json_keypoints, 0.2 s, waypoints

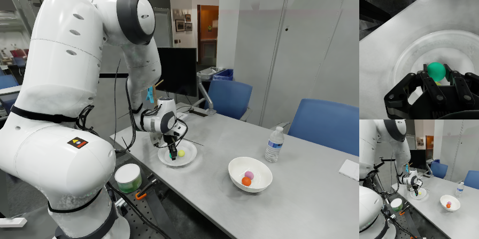R 383 273 23, 0 0 -100, 26 97 0, 39. Camera 92 -326 625, 44 75 -49, 84 -54 -6
{"arm": {"points": [382.5, 273.4, 143.5, 375.3, 244.4, 23.5, 390.5, 301.8, 23.4]}}

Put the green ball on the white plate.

{"arm": {"points": [381.0, 272.1, 146.6, 371.6, 235.0, 26.7, 391.2, 308.9, 26.6]}}
